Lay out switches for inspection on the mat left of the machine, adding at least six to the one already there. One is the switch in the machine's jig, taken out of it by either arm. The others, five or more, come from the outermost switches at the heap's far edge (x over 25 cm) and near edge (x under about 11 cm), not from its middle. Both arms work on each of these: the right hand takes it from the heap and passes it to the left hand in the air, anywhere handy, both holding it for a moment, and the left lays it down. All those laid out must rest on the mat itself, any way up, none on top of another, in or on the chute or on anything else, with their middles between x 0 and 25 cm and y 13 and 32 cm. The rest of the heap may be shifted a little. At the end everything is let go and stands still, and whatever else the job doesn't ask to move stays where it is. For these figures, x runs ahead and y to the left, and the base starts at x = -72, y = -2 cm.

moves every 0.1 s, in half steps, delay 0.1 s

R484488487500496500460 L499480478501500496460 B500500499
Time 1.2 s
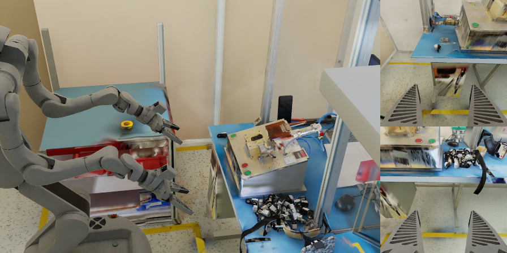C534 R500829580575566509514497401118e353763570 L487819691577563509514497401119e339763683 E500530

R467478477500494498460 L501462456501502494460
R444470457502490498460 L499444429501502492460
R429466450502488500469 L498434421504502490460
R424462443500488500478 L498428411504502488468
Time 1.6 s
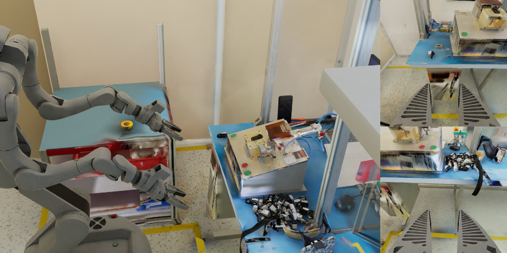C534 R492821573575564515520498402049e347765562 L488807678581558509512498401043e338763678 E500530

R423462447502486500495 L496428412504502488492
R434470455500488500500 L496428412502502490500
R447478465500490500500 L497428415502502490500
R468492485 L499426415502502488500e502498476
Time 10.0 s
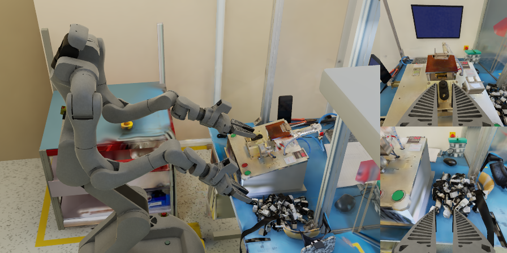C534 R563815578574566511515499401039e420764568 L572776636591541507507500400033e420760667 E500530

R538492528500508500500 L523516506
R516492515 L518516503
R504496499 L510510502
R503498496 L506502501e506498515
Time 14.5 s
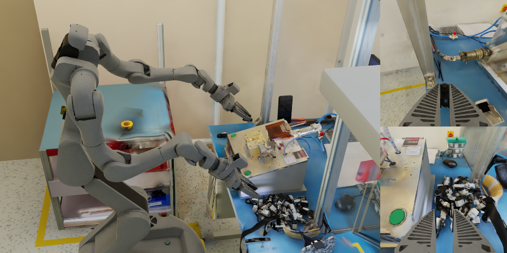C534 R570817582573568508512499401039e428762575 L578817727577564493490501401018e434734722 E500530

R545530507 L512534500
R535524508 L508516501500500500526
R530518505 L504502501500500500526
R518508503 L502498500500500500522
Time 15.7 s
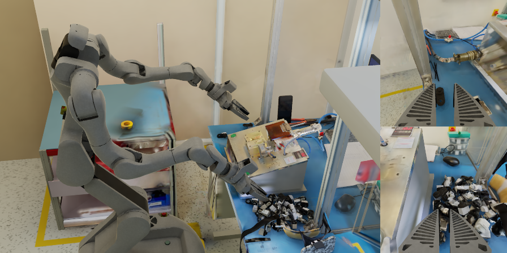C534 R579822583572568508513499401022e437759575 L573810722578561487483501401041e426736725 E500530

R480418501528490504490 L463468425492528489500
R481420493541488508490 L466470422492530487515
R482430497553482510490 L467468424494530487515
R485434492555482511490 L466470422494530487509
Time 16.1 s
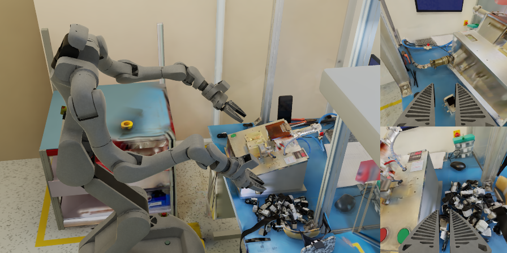C534 R575808585568567531520524405022e441759568 L566803707578553468463498407051e418736728 E500530

R485440490555482511490 L464470419492530487500
R482444499557480511490 L462476417492530487500
R480446499557482511490 L464476419492530487500
R477448517557484511490 L462480419492530489500
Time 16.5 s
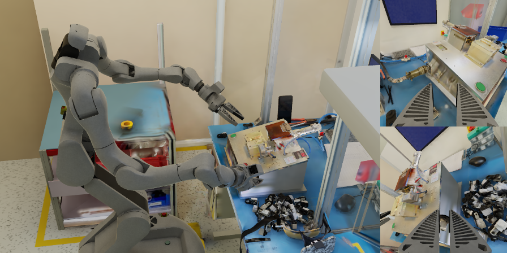C534 R569794588554548570530566431022e451753551 L557796687573543446441498419055e415737729 E500530

R472452538557482511490e528470454 L462482421492528487500
R462474573545486509490e506492487 L462482421492528487500
R461494583533492507490 L460486417492530487500
R450506612528492504490 L462486419492530487500
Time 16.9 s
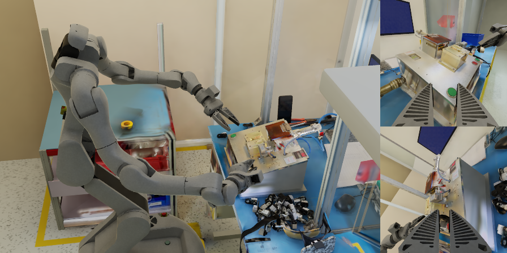C534 R562787602543524587531587460022e453751548 L548793671562533429425500434055e416738727 E500530

R447516617521492505490 L464484419492528487500
R447518619517494505490 L466482422492528487500
R449516620518494503490 L467484424492528487500
R453514604516494502490 L475484439494522489500
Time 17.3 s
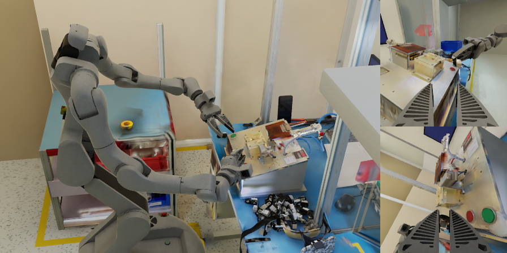C534 R553789622539515591530591472022e448756556 L541791656550525417414504449055e420740724 E500530

R463510583512496502490 L483486451495516491500
R479506545508500501490 L492492474497508495500
R491500517e490506498 L499496492e510492502
Re496502489 Le505492505
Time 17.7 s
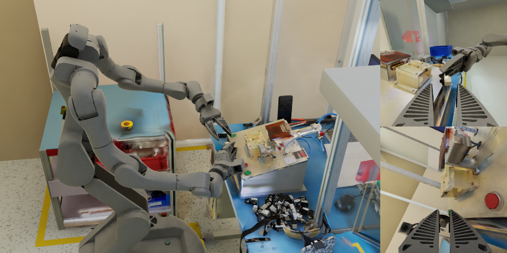C534 R547790636537508592529593480022e443758563 L537790647542520412409506458055e425740721 E500530

R499504496 L505496509
R498504498 L505496507
L505496505
L502496502
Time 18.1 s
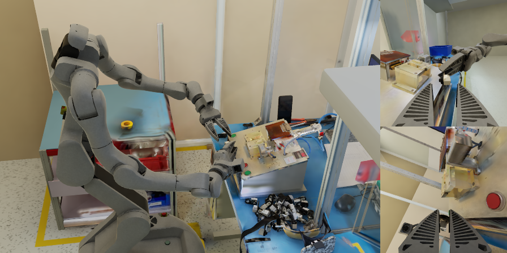C534 R547791636537509592529593479022e443759562 L537790648543520412410507458055e425740721 E500530

hold
hold
hold
hold
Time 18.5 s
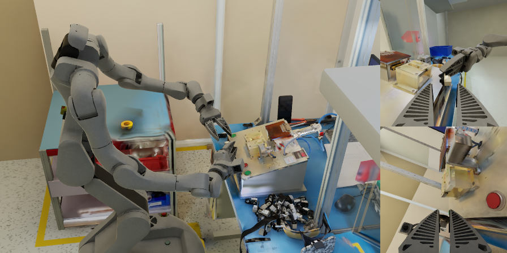C534 R547791636538509592529593479022e443759562 L537789648543520412410507458055e426739721 E500530

L509504481501506508500
L516506462499512516500
L523506455498508514500
L525506457499504506500
L516510462e532486487
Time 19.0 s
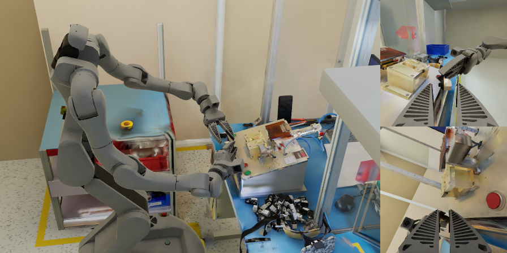C534 R547791636537509592529593479022e443759562 L541791641536522410407499463055e434737718 E500530

L513508470e523486494
L511500492
L504498499
L500500500500500500460
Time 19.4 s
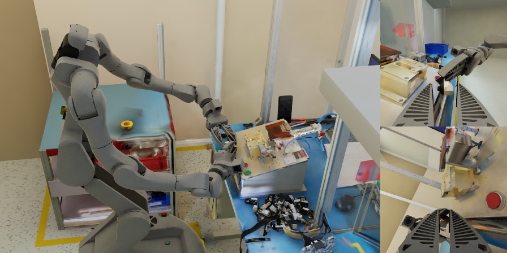C534 R547791636537509592529593479022e443759562 L542792637536523409407499463055e438736716 E500530

L500500498500500502460
L500500500500500502464
L500502500500500500467
L500500500500500500467
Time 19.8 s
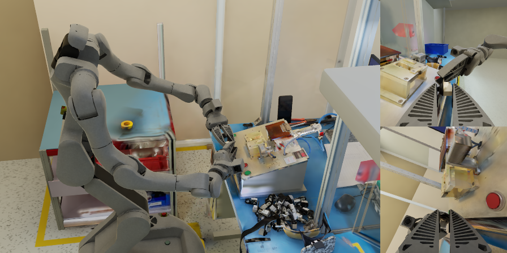C534 R547791636538509592529593479022e443759562 L542792637536523409407499463034e438736716 E500530

L500500500502500500467
hold
hold
hold
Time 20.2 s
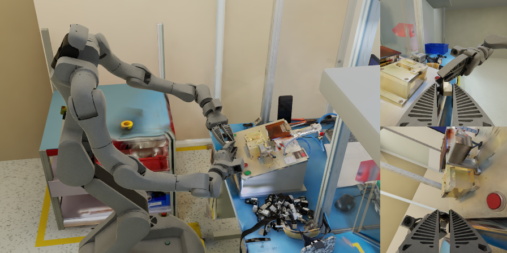C534 R547791636538508592529593479022e443759562 L542791637536523409407499463034e438736716 E500530

hold
R500502500498498500520
R500502500498498500520
R500502500500500500518
hold
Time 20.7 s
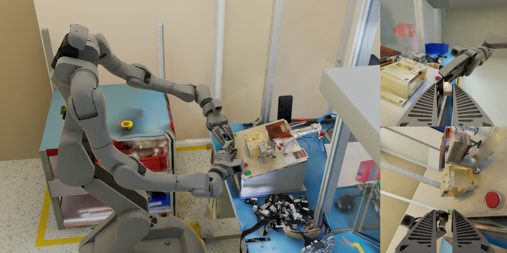C534 R547791636537509592529593479037e443759562 L542791637536523410407499463034e438736716 E500530

hold
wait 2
R492496470
R483494443498500500500
R488500411480514497500 L501504531501490504490
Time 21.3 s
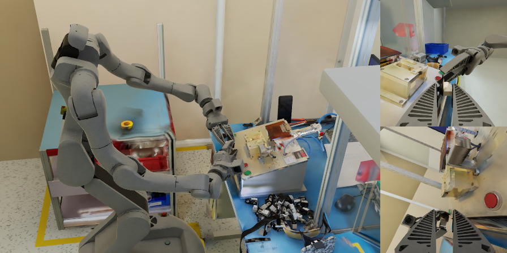C534 R546791632537509592530593479039e441759561 L542792637536523410407499463034e436736717 E500530

R500502395462526494500 L503506561505480507490
R499504403455530493500 L499512595508468511490
R504502412453532493500e429518513 L496516615510462514490
R507502414453532493500e437514516 L491522622512462516490e409474563
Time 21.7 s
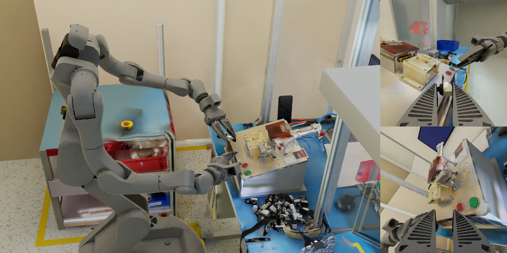C534 R549792610555531578527581449039e430763560 L545792651550529418415497447034e425736725 E500530

R510506408451532492500 L489524620511462518490e419468552
R513510419451534490500 L495522623514460516490
R516518422449536490500 L495528619514460516490
R518530438451534490500e430504523 L498540613511460518490
